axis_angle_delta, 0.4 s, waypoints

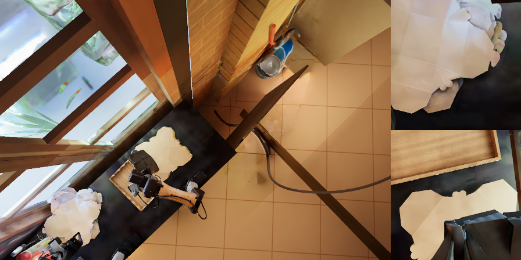R 250 -164 281, 23 31 -92, 97 -16 19, 9. L 273 352 293, 44 -2 -90, -2 -100 2, 98. Camera 188 -496 1382, 6 -6 -100, -68 -73 0

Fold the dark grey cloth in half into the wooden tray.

right position: 0.9 1.7 1.4; rotation: 0.49 -0.71 0.51 5.7; gripper: 0.0
left position: 0.0 0.0 0.0; gripper: 9.8
